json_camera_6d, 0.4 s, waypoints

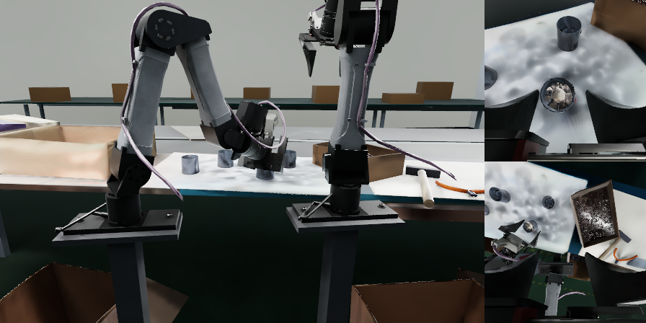R 233 -253 826, -6 72 69, 99 -4 13, 87. L 76 16 881, 45 15 88, 87 13 -47, 87. Camera 286, 0 -96 -27
{"right": {"position": [0.233, -0.253, 0.826], "rotation": [-0.118, -0.689, 0.715, 0.991, -0.035, 0.129], "gripper": 0.087}, "left": {"position": [0.076, 0.016, 0.881], "rotation": [0.185, -0.980, 0.068, 0.873, 0.133, -0.469], "gripper": 0.087}}

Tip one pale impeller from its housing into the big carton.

{"right": {"position": [0.233, -0.253, 0.826], "rotation": [-0.118, -0.689, 0.715, 0.991, -0.036, 0.129], "gripper": 0.087}, "left": {"position": [0.076, 0.023, 0.893], "rotation": [0.191, -0.978, 0.080, 0.877, 0.133, -0.462], "gripper": 0.087}}
